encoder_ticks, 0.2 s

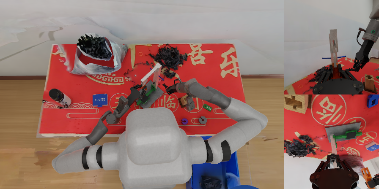R joints 43 59 -50 -126 -61 -63 51, 363 -133 190, 32 31 -89, -61 79 6, 17. L joints 6 46 42 -116 -29 -26 -1, 365 17 258, 65 -72 25, -74 -67 0, 15. Camera 0 44 1200, 32 -1 -95, -5 -100 0
2537,2723,1483,609,1351,1332,2627,17,2120,2570,2523,723,1723,1757,2034,15

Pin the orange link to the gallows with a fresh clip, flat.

2711,2681,1406,591,1565,1351,2776,0,2120,2565,2524,725,1726,1755,2035,0
